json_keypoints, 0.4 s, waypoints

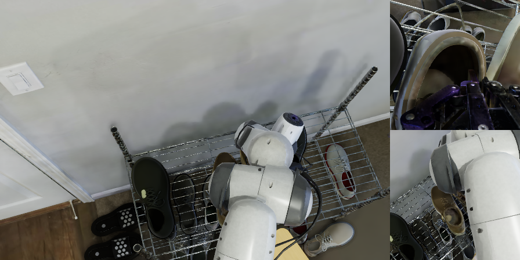R 310 -406 -219, -19 39 -90, 16 92 36, 7. Camera 132 -27 1256, 30 -19 -93, -54 -84 0
{"arm": {"points": [332.1, -452.4, -111.1, 307.5, -418.0, -224.2, 311.9, -393.2, -214.4]}}

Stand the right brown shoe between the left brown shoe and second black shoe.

{"arm": {"points": [332.8, -452.0, -111.4, 306.6, -429.8, -229.6, 315.2, -380.2, -209.7]}}
